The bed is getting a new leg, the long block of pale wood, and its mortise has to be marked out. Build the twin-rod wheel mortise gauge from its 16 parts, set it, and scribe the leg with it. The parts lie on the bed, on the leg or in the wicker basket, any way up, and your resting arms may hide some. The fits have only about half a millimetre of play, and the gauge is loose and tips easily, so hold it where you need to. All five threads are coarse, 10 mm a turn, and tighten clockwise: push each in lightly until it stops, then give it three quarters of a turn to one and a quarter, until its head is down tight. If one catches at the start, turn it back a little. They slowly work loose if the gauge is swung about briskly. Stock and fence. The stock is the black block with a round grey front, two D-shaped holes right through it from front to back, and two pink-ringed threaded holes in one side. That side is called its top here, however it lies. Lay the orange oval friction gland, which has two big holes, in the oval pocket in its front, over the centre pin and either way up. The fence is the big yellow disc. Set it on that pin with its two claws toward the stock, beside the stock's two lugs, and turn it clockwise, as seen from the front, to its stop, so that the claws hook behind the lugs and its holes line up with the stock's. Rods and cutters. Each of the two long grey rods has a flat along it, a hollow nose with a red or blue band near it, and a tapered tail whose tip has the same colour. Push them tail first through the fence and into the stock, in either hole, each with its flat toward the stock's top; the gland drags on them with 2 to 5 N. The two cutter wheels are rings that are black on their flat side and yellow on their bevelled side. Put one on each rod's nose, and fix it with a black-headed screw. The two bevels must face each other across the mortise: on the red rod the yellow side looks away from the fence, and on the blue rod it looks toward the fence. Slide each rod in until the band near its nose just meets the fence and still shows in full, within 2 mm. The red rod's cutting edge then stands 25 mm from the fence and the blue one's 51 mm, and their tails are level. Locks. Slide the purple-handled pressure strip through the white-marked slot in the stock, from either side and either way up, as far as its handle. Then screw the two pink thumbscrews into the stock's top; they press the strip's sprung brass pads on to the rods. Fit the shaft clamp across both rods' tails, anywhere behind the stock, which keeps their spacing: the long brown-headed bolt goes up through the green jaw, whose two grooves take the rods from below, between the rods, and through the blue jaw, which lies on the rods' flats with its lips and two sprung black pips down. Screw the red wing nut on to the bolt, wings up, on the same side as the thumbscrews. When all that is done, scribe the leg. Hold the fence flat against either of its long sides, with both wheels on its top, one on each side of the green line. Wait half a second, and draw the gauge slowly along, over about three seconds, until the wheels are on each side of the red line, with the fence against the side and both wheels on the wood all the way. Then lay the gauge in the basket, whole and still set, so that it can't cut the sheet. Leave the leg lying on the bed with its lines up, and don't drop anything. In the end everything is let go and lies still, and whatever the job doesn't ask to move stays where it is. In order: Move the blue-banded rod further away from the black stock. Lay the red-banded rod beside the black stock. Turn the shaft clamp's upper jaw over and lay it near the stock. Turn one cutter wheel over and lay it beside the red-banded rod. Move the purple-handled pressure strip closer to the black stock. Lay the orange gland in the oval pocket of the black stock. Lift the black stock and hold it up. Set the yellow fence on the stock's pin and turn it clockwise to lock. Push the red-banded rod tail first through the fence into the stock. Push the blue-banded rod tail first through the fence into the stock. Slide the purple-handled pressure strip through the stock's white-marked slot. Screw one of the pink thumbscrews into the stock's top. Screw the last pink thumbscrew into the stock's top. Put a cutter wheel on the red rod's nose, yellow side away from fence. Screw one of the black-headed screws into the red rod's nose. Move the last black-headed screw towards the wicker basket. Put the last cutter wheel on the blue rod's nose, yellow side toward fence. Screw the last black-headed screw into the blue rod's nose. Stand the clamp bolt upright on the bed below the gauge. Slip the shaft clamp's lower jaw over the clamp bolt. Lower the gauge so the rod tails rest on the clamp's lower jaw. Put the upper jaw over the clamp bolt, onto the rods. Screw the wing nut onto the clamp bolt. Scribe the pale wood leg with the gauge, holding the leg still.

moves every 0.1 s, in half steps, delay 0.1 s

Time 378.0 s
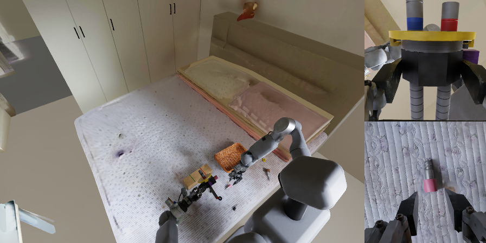C548 R598865414476596484445499583036e658711427 L536760366574461555505421438064e483731258

R532506520479504529500
R530506519479504529500
R530510524482504529500
R528510523482502529500
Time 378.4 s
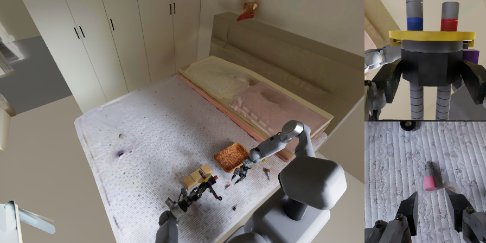C548 R601864416454583470445500584036e672719426 L536760366574461555505421438064e483731258

R529510521481502530500e546570487
R525512520481504530500e541582483
R522516518479504529500
R511518509490502515500
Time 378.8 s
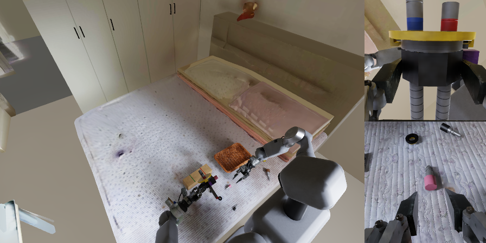C548 R605864418436564458445500584036e680731424 L536760366574461555505421438064e483731258

R505524503e519534488
R489512495e527524487
R487508499
R492510497
